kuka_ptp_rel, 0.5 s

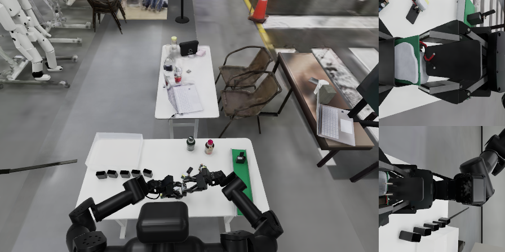R joints -21 -45 40 -94 -29 1 64, 390 -81 179, -8 94 -33, 100 8 0, 46. L joints -37 36 -70 -97 31 18 -30, 388 -61 108, 6 -85 -52, -100 -7 0, 56. Camera -62 -56 1307, 62 -4 -78, -3 -100 3

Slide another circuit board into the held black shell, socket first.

R: PTP_REL {A1 0.26, A2 1.06, A3 0.53, A4 2.40, A5 0.95, A6 -1.94, A7 0.28}
R: GRIP(0.8)
L: GRIP(14.7)
